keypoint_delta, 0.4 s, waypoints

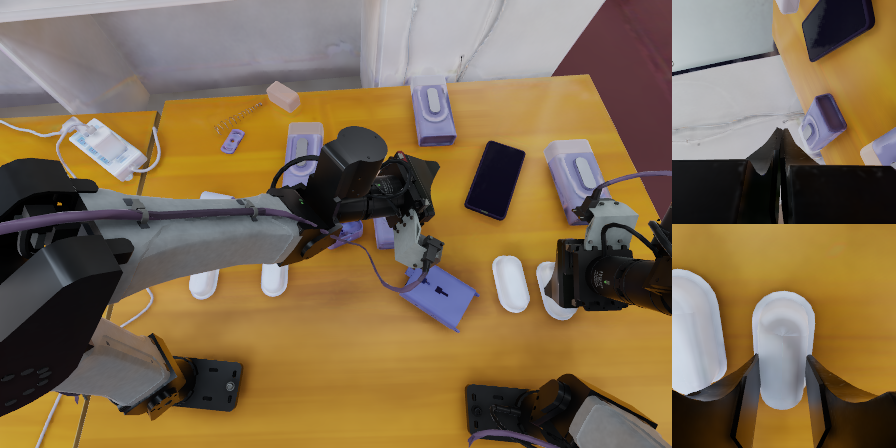R 350 545 110, -2 92 40, 100 1 2, 35. L 130 428 271, 90 34 28, -33 94 -10, 0. Camera 569, -4 92 39, 100 5 0

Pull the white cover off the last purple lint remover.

R501500501514500502489499501 L500501500499501500499501500
